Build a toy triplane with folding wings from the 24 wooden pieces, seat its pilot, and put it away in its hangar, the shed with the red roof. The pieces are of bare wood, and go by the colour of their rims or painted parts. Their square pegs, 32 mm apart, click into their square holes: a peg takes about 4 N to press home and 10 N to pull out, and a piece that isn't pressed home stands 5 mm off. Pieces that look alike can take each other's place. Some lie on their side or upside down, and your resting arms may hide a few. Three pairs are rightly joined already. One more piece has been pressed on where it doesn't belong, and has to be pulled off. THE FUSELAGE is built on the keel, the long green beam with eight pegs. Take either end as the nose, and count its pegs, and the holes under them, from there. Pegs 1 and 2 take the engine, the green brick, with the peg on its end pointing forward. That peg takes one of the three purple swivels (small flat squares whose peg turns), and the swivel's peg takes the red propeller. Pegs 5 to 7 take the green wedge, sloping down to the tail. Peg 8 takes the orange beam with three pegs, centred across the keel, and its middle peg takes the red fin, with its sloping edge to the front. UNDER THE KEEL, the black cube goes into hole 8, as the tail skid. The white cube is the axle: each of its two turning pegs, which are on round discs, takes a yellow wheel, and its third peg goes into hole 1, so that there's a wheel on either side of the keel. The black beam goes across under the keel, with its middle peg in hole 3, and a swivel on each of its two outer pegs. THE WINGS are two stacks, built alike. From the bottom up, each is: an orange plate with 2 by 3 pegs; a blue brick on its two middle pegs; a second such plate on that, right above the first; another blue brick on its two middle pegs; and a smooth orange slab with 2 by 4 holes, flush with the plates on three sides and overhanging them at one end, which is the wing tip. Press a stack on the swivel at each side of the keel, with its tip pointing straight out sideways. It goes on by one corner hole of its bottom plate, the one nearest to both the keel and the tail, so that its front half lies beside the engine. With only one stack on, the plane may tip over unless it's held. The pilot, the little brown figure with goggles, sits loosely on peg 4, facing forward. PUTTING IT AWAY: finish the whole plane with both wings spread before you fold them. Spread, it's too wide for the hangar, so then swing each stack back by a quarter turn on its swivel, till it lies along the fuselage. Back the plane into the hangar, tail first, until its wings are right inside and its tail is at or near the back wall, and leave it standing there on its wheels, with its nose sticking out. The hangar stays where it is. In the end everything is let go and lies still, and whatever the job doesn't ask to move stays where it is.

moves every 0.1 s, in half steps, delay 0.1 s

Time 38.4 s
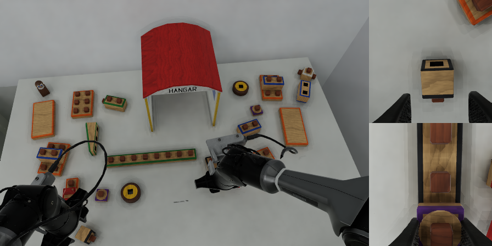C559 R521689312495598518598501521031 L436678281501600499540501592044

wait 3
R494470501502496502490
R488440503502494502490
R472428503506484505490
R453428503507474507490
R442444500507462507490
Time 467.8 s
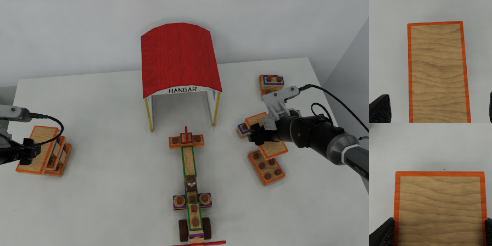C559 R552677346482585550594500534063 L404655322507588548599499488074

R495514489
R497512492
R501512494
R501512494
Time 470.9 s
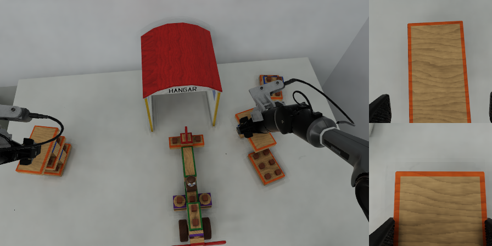C559 R547683354482587546594501535063 L404655322507588548599499488074

R499486510
R497486510
R497486510
R497488510
R499488508
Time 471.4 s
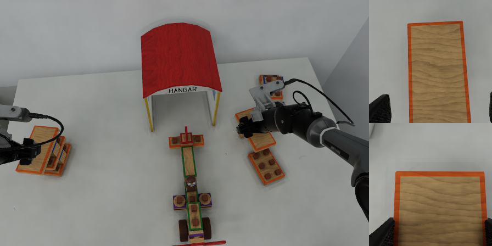C559 R547682354482587546594501535063 L404655322507588548599499488074

R499490508
R499492506
R500492504
R500494502
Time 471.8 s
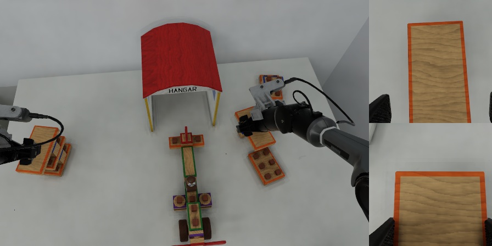C559 R547682355482586547594501534063 L404655322507588548599499488074

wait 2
R500496502
R502496504
R502502504
R502508502
R502508500
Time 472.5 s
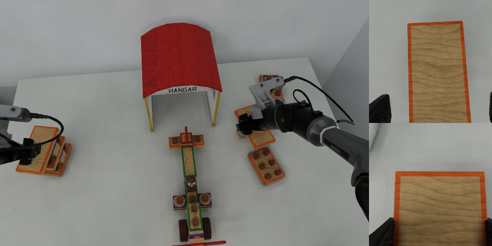C559 R546681355482586548594501534063 L404655322507588548599499488074

R502508498
R502510498
R502510498
R502510498
R502510496
R502510496
R502508498
R502508496
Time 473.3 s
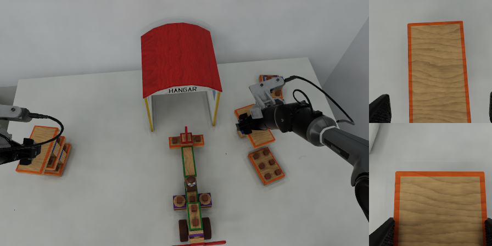C559 R546681356481585548594501534063 L404655322507588548599499488074

R502506496
R502504498
R502504498
hold
hold
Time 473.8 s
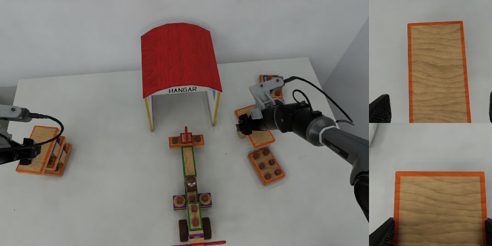C559 R546682356482586548594501534063 L404655322507588548599499488074

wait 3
R500502500
R500504498
R500506500
R500506500
R500506500
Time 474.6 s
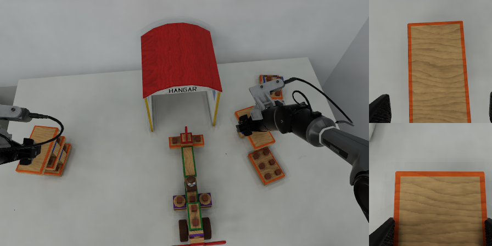C559 R547683355482586548594501534063 L404655322507588548599499488074

R500506500
R500508500
R500506500
hold
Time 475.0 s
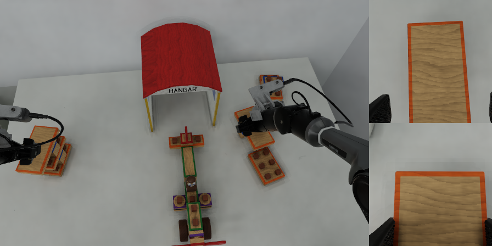C559 R547684356482586548594501534063 L404655322507588548599499488074

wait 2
R500502500
R500504502
R500510498500500498490
R500512496498500498490
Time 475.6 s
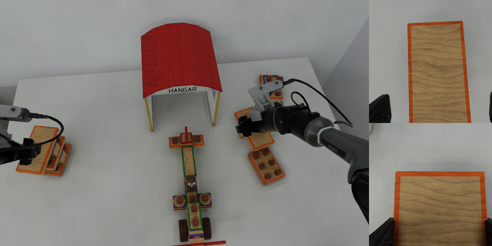C559 R546684356482586548594501534063 L404655322507588548599499488074

R501516492496500498490
R503522488492498497490
R503526486492498497490
R504530484490498497490
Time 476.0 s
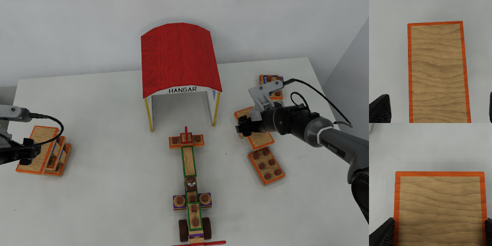C559 R547684356482586548594501534063 L404655322507588548599499488074

R504534480488500497490
R504540478488500497490
R504544476486500497490
R504544476486500497490
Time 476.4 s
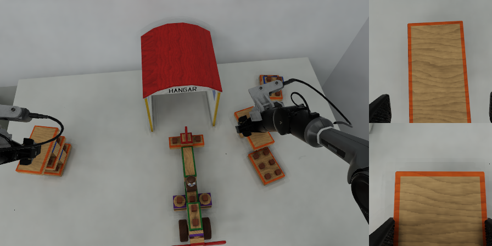C559 R547684356482586548594501535063 L404655322507588548599499488074

R507548473485500494490
R507552469483498494490
R508554467481500494490
R508556465481498494490
R508560461479500494490
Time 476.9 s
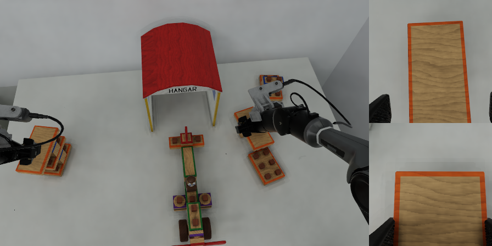C559 R547685356482586548594501534063 L404655322507588548599499488074

R508560459479498494490
R511562457477498494490
R500500500500500500490
hold
R500508496
R500508496
R503476488
R506444481500500500490
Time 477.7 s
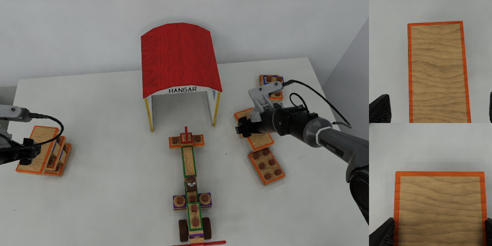C559 R547685356482586548594501534063 L404655322507588548599499488074

R515436455
R523434438
R522454442
R523472434
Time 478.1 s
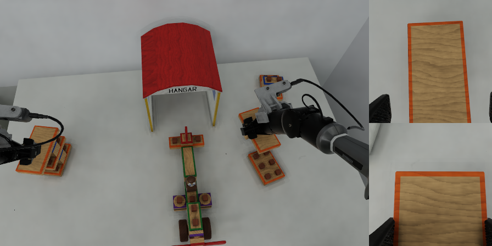C559 R549677349481586548594501534063 L404655322507588548599499488074

R526482426498498498490
R526484420
R527490418
R525496416
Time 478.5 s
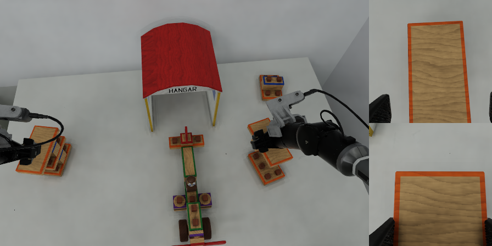C559 R553673338482586548594500535063 L404655322507588548599499488074

R522502420498498500490
R516504443
R513506455
R510508461
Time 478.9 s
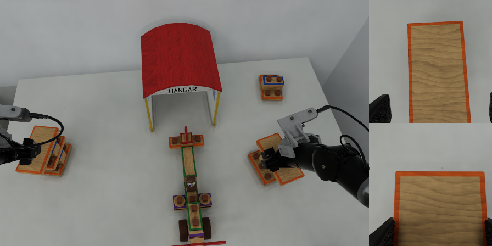C559 R557672326481585549593500536063 L404655322507588548599499488074

R510512461
R508512465
R507512473
R504510478496498500490
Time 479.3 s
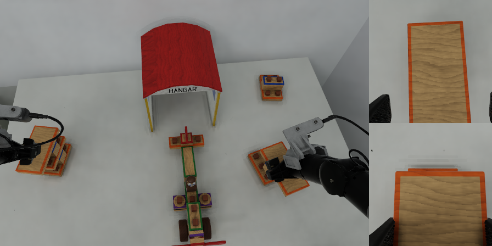C559 R558673320481585549593500536063 L404655322507588548599499488074

R504510480
R504510480
R504512480
R504512480494500499490
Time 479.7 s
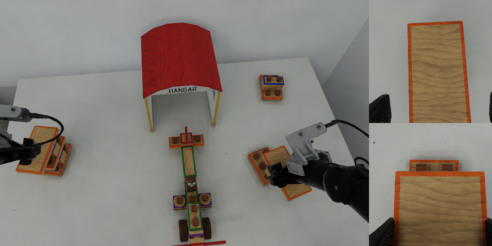C559 R559673317481585550593500537063 L404655322507588548599499488074

R503512486494500499490
R501512490494500499490
R501512494494500499490
R499512494494500499490
